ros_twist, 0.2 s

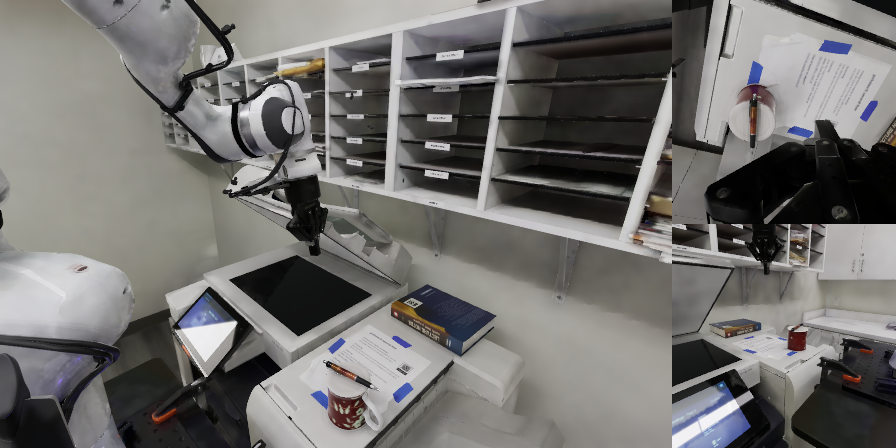R 471 20 320, 5 -17 -98, 98 21 1, 0. Camera 11 -460 616, 70 63 -34, 67 -74 -1

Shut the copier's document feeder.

twist: {linear: {x: 0.066, y: 0.132, z: 0.158}, angular: {x: 0.32, y: 0.07, z: 0.10}}
gripper: {position: 0.000}
